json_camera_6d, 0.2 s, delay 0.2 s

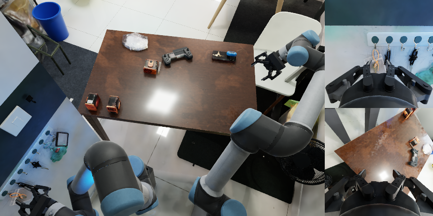R 514 -193 1155, -45 39 80, -58 -81 6, 85. L -563 356 872, -90 -28 33, 40 -82 41, 45. Camera 1195, 0 -45 -89
{"right": {"position": [0.514, -0.193, 1.155], "rotation": [-0.675, 0.438, -0.594, -0.581, -0.812, 0.062], "gripper": 0.085}, "left": {"position": [-0.563, 0.356, 0.872], "rotation": [-0.153, -0.507, -0.849, 0.402, -0.816, 0.415], "gripper": 0.045}}

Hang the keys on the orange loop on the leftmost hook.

{"right": {"position": [0.514, -0.193, 1.155], "rotation": [-0.676, 0.437, -0.594, -0.581, -0.811, 0.064], "gripper": 0.085}, "left": {"position": [-0.508, 0.379, 0.860], "rotation": [-0.158, -0.509, -0.846, 0.402, -0.816, 0.416], "gripper": 0.064}}
